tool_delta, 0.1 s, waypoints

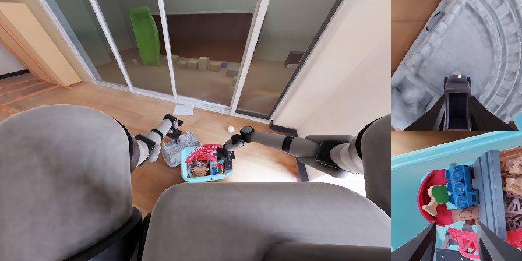R 150 621 328, -18 97 -16, -98 -16 11, 39. L -147 636 535, 10 96 24, 92 1 -40, 22. Base. Camera 772, 0 72 70, 100 1 0

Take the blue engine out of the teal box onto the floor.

R500513506500501489501 L500500500501500500478 B500500500
